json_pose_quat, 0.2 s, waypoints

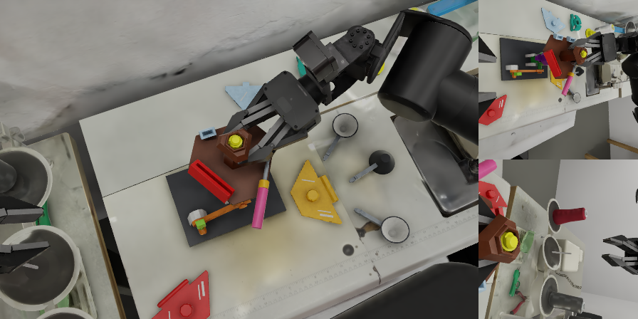R 359 -43 229, -19 93 -32, 98 21 4, 33. L 318 223 334, -6 -71 -70, -100 9 0, 32. Camera 148 47 799, 32 -14 -94, -39 -92 0
{"right": {"position": [0.359, -0.043, 0.229], "rotation": [0.444, -0.501, -0.639, -0.379], "gripper": 0.033}, "left": {"position": [0.318, 0.223, 0.334], "rotation": [0.284, 0.624, -0.680, 0.259], "gripper": 0.032}}

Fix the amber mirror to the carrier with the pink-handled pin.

{"right": {"position": [0.358, -0.043, 0.225], "rotation": [0.445, -0.502, -0.638, -0.377], "gripper": 0.000}, "left": {"rotation": [0.285, 0.624, -0.680, 0.259], "gripper": 0.033}}
